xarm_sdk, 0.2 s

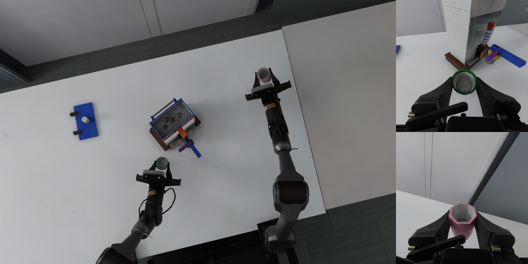R 586 -386 181, 97 -7 -24, 2 -94 33, 46. L 354 57 79, 81 -29 -52, -33 -94 2, 49. Camera 237 -64 1499, 15 -3 -99, -22 -98 0
right.set_servo_cartesian([585.9, -385.6, 181.0, 126.0, -65.6, 52.6])
right.set_gripper_position(389)
left.set_servo_cartesian([353.5, 56.5, 79.3, 178.3, -58.8, -17.7])
left.set_gripper_position(417)

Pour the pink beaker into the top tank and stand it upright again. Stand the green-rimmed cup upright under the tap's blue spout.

right.set_servo_cartesian([587.9, -403.7, 160.9, 134.9, -72.4, 40.3])
right.set_gripper_position(301)
left.set_servo_cartesian([346.1, 24.9, 75.2, 178.4, -59.9, -21.7])
left.set_gripper_position(366)
